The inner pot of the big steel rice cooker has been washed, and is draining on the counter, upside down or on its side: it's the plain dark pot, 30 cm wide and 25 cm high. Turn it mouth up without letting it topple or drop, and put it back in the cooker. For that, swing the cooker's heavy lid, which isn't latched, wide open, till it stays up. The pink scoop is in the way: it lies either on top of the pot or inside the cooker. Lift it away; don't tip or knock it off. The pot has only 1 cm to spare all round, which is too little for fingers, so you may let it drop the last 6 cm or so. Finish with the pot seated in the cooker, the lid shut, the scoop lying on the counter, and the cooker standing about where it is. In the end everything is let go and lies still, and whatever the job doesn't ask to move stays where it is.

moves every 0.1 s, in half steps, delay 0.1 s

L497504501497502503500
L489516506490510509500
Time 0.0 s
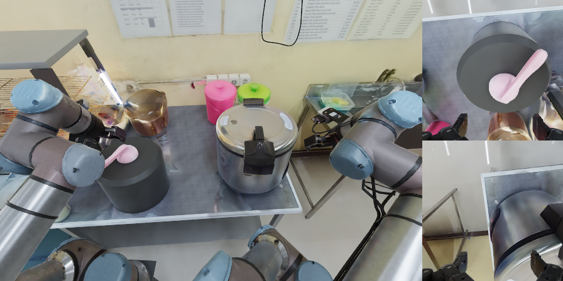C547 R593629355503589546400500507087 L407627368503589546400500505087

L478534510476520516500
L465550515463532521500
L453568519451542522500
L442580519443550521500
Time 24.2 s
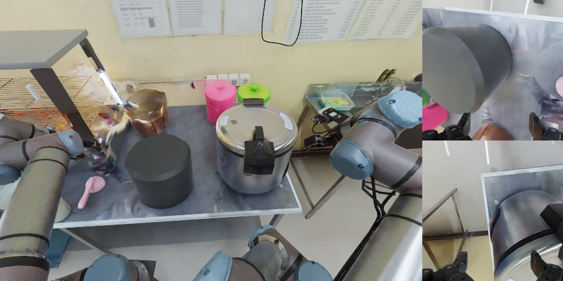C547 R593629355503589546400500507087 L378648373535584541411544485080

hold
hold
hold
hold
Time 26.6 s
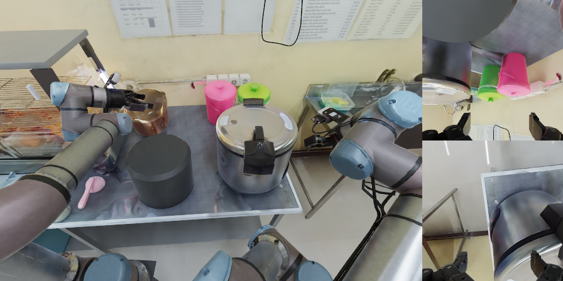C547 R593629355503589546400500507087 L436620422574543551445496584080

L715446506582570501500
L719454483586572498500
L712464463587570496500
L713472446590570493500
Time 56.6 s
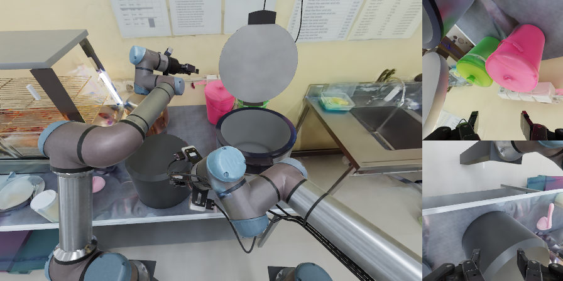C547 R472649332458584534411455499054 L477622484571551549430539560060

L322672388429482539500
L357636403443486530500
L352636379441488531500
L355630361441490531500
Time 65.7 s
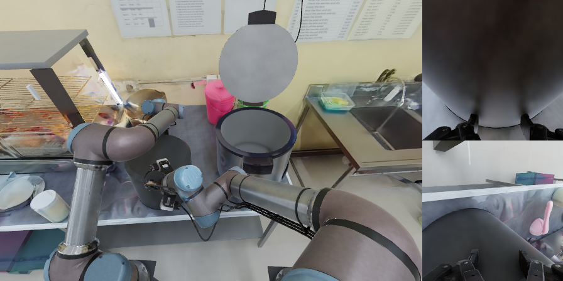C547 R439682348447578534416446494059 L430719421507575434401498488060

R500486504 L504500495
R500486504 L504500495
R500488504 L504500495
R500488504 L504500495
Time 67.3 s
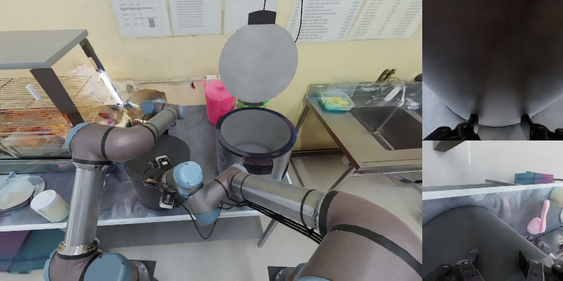C547 R439678348447578534416446494059 L430718420506575434401498488061

R498496504 L503500497
R498496504 L503500497
R498496504 L503500497
R498496504 L503500497
R498496504 L503500497
R498496504 L503500497
R498496504 L503500497
R498496504 L503500497
R498496504 L503500497
R498496504 L503500497
R501492498498502499500 L505500489
R501488494496500500500 L505500483
R502484490492500499500 L506498476
R501482487491500501500 L507498473
R502484479492500499500 L508498466
R504486471 L508498460
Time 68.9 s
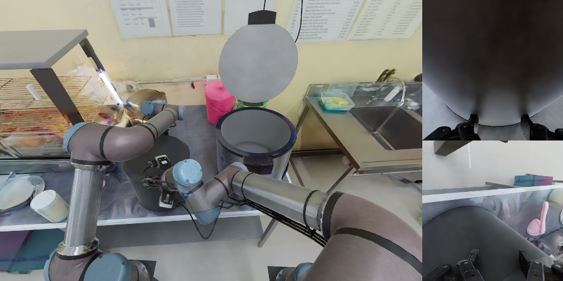C547 R439677347447579532416446495059 L430718419506575434401498488061

R505488463 L509498454
R505490459 L509496449
R505496463 L507498457
R505496463 L507496457
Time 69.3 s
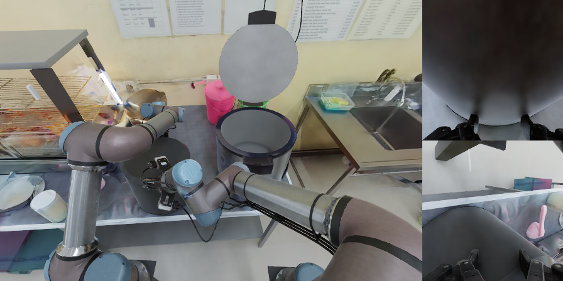C547 R439675344447580530416446497059 L431718414506575434401498488061

R506496461 L507496457
R505496459 L509496454
R506496455 L508496451
R505496463 L509498458
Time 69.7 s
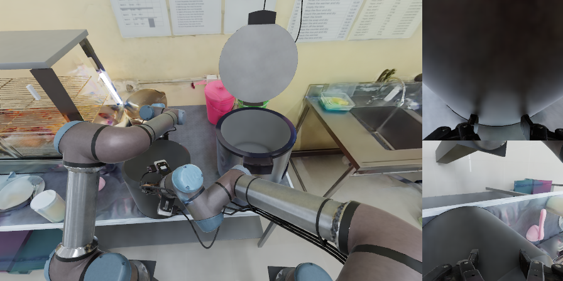C547 R440674339448580530416446497059 L431717409506575434401498488061

R505496463 L507498457
R505496463 L508498456
R505496459 L509498454
R506496455 L509496449
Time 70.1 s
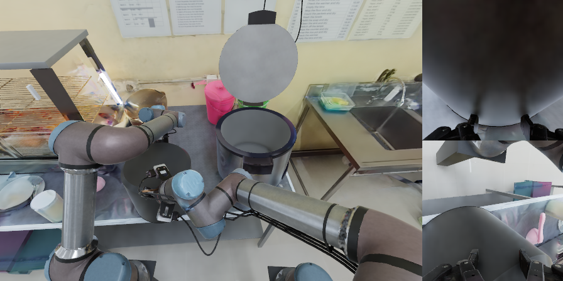C547 R441674334448580530416446497059 L432717405506575434401498488061

R505498463 L507498457
R505496463 L507496457
R505496463 L508496456
R507496459 L507496453
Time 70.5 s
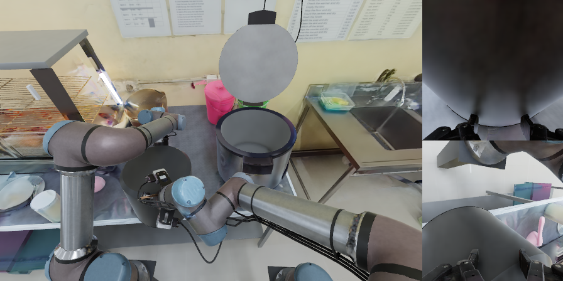C547 R441674328448580530416446497059 L433717399506575434401498488061

R506496457 L509496449
R505498463 L507498457
R500500500 L500500500
R500500500 L500500500
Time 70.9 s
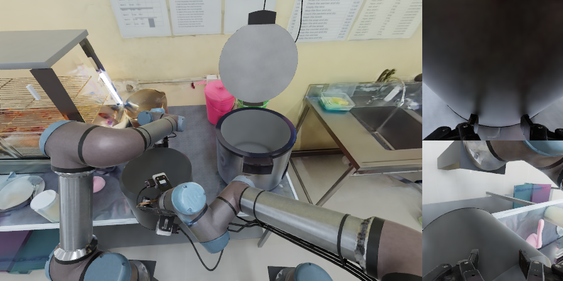C547 R442673324448580530416446497059 L433716396506575434401498488060

R499500506 L501498509
R498500504 L501498509
L499502506
hold
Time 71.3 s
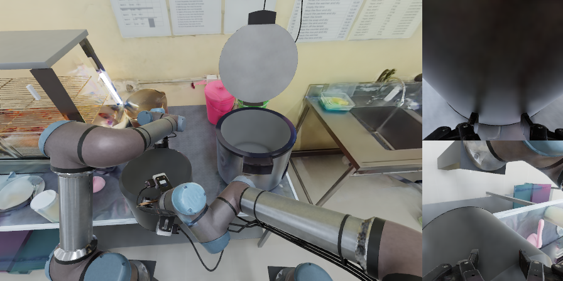C547 R442673324448580530416446497059 L433716396507575434401498488060

hold
hold
hold
hold
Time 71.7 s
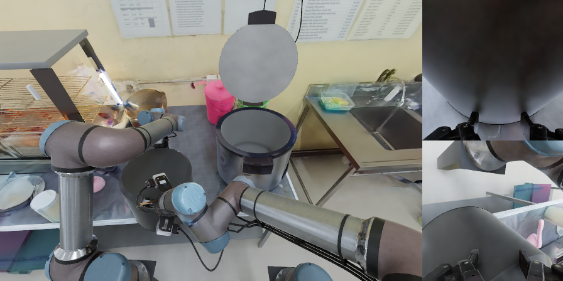C547 R442673324448580530416446497059 L433716397506575434401498488060

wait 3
R501496494497498503500 L499488502
R501492487494494504500 L499478506
R502488479492492508500 L498466510
R504486476490490509500 L498458514
R506486472489490510500 L497452516
R506486472489490510500 L498450519
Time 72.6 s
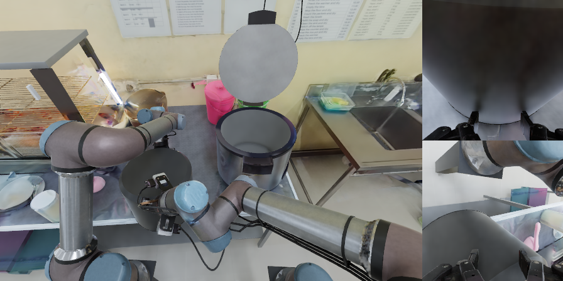C547 R442672322445579526417444496059 L433713397506574433401498488060

R506486472489490510500 L499450517
R505488474490492509500 L498456514
R504488476491492507500 L498458514
R505490478491492507500 L499462513
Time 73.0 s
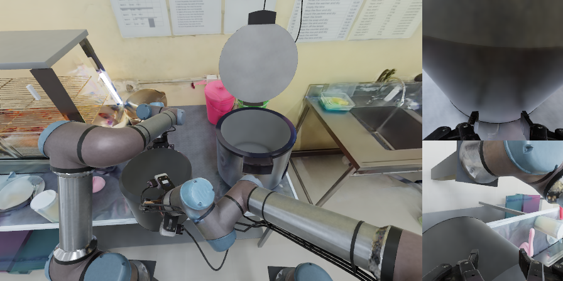C547 R442670319440578521420440495059 L433708399506574433401498488060

R504490480491494505500 L499464513
R504492480493494506500 L499466513
R503492482493494506500 L500468511
R503492484493494506500 L498470510
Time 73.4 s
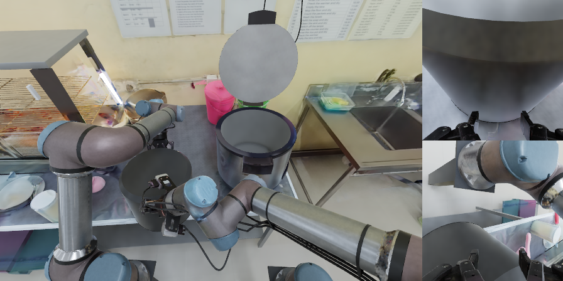C547 R442668316438577516422438495059 L433704401506574433401498488060

R504494485494494504500 L499472508
R504494486494496504500 L499474508
R503496488494496504500 L499478508
R503496488497496503500 L499480506
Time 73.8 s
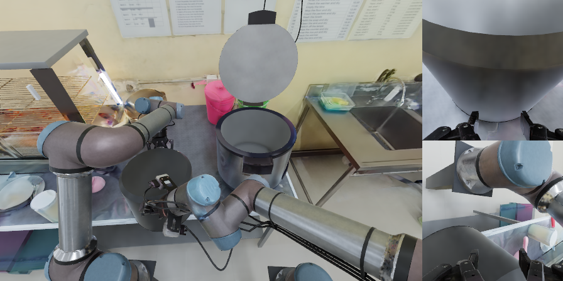C547 R442667315436576513423436495059 L432701402506574433401498488060

R504496491497496503500 L499482506
R504498491 L500482504
R503498493497498503500 L500484504
R503498493 L500484504
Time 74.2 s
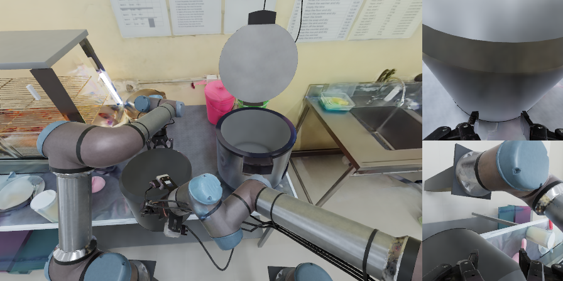C547 R443667313435575511424435494059 L432700403506574433401498488060

R503498493 L500486504
R503498493497498503500 L500486504
R503498493 L498488504
R502500494 L498488504
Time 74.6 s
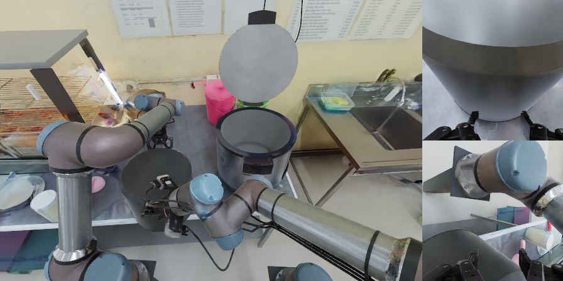C547 R443666313434574510425434495059 L432698403506574433401498488060

R502500494 L498488504
R502500494497498501500 L498488504
R502500494 L500488504
R502498494 L500488504
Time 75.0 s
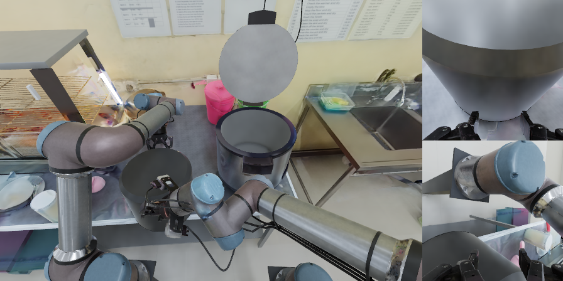C547 R443666312433574509426434495059 L432697403506574433401498488060

R502498494497498501500 L501490503
R502498494 L501490503
R502498496 L499492502
L499494502
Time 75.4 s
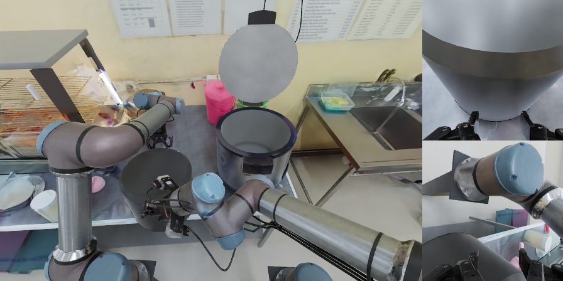C547 R443666311433574507426433495059 L432696404506574433401498488060

L499496502
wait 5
L500474504508500501500
L502412516529504504500
L502328527557506505500
L503254528578506505500
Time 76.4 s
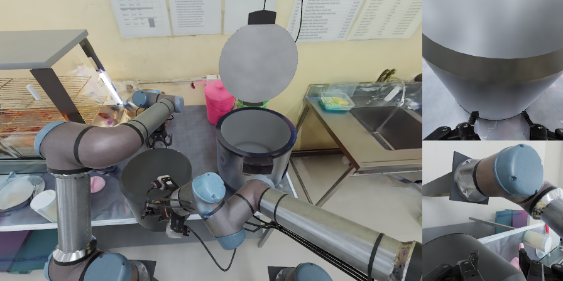C547 R443666311433574507426433495059 L432694404506576435401498488060

L502288520567504505500
L500274511570502504500
L497312503558500503500
L496362498543500501500
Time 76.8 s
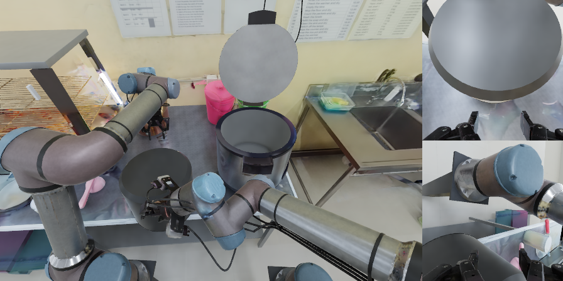C547 R443666311433574507426433495059 L432668408503591459401499490060

L497410497528500501500
L499452497515500500500
L501478498506500501500
L503490499
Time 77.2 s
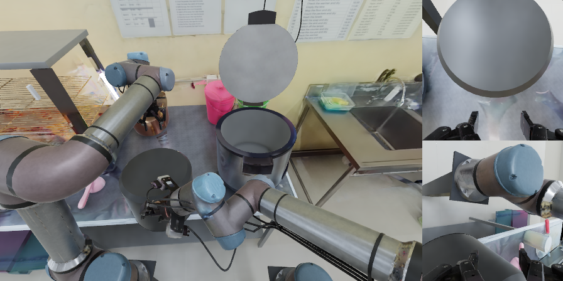C547 R443666311433574507426433495059 L432652408502597475401500490060

L503496499
hold
hold
hold
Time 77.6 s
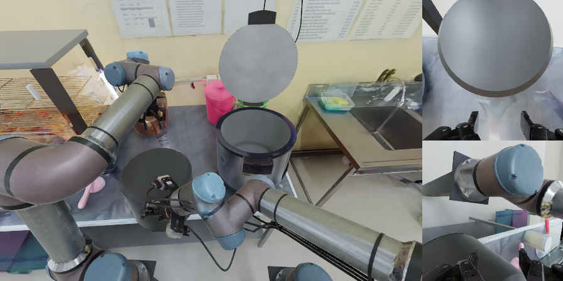C547 R443666311433574507426433495059 L432651408502597476401500490060

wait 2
L495502502501500498500
L481502503506500496500
L462504503512498492500
L435504505519496486500
L410502502528496481500
L383502500537494479500
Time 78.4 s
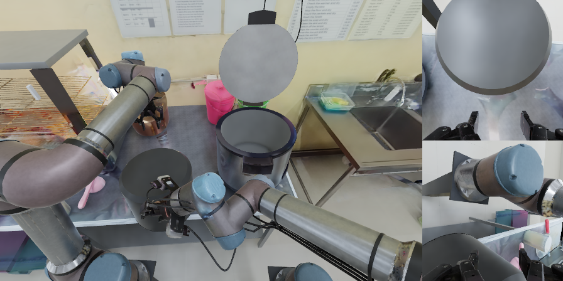C547 R443666311433574507426433495059 L428651408505598480401503489060

L360500492546494479500
L340498483553494477500
L324494468561494480500
L314492452568496484500
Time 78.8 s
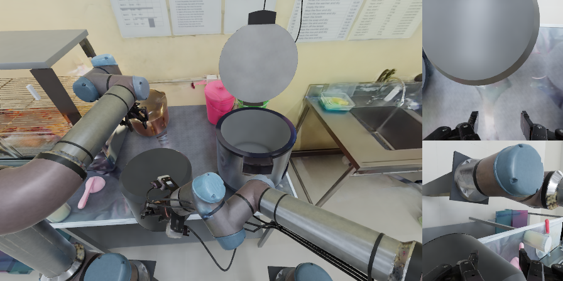C547 R443666311433574507426433495059 L415651408513599495402513488060

L308488435572496490500
L309486418575496498500
L314484400576496505500
L324484383578496512500
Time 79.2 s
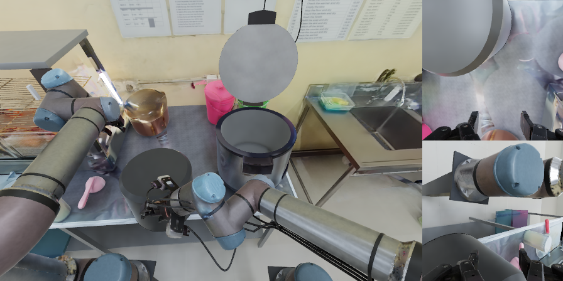C547 R443666311433574507426433495059 L390650401520594526403523492060

L338484369575494519500
L355484361572494525500
L374486357566494528500
L395488359558494532500
